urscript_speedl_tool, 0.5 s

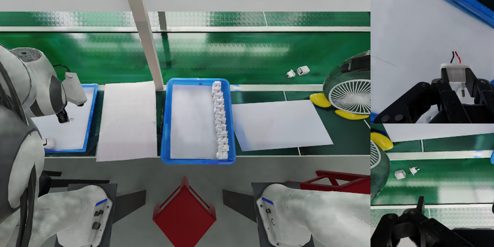R 445 327 266, -1 88 48, -100 -2 2, 87. L -522 640 261, -33 94 -13, 49 5 -87, 28. Camera 725, 0 94 34, 100 0 0

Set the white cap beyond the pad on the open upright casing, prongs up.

speedl(in_tool([0.000, 0.000, 0.000, 0.00, 0.00, 0.00]), a=5) # right
rq_move(0) # right
speedl(in_tool([-0.092, 0.060, 0.036, 0.07, -0.53, 0.22]), a=5) # left
rq_move(255) # left
